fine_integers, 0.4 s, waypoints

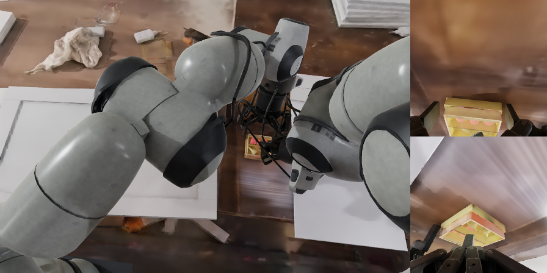R 435 -149 37, 44 45 -78, -72 69 -1, 0. L 471 -140 9, -47 6 -88, 0 -100 -7, 88. Camera 2 11 865, 47 1 -88, 11 -99 4
43496,-14938,3729,-9803,22935,3379,5,47072,-13987,948,-29853,-315,7389,8772

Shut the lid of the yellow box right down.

43612,-19255,8516,-9856,23073,3321,38,47055,-14026,4103,-29938,-317,7399,8779
